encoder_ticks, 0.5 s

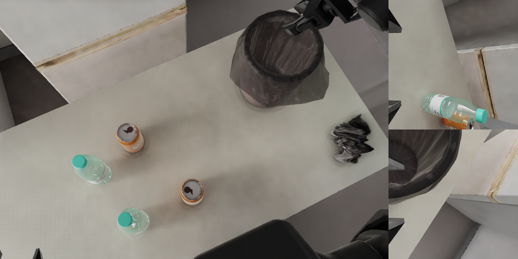R joints 82 -112 -84 -86 -62 51 34, 550 -396 235, 39 31 -86, 62 -78 0, 62. L joints 52 21 56 -139 28 35 -47, 262 431 191, 78 -30 -55, -38 -92 -3, 84. Camera 157 42 1050, 25 -10 -96, -37 -93 0
2983,777,1097,1072,1337,2625,2440,62,2635,2282,2688,469,2366,2445,1514,84

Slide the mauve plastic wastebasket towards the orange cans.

2989,776,1098,1074,1336,2620,2436,62,2636,2283,2688,469,2369,2444,1516,84
